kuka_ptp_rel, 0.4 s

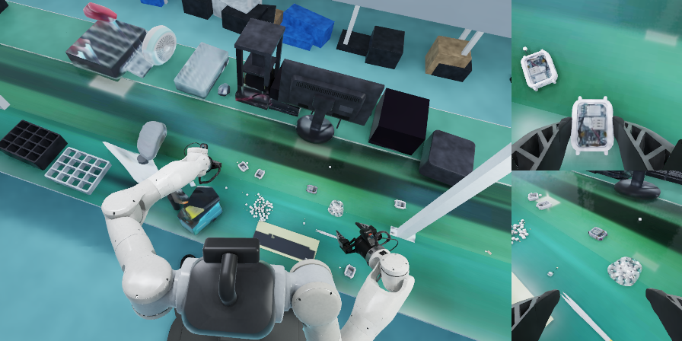R joints -128 -75 151 -122 6 29 73, 254 -408 135, 75 30 -59, 39 -92 3, 82. L joints 19 -54 -1 -76 -118 34 48, 577 165 44, 47 -2 -88, -6 -100 0, 35. Camera -109 -44 1219, 49 -1 -87, 1 -100 2

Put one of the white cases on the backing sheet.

L: PTP_REL {A1 -2.14, A2 1.61, A3 -0.86, A4 -3.82, A5 -1.68, A6 2.21, A7 1.80}
L: GRIP(0.0)
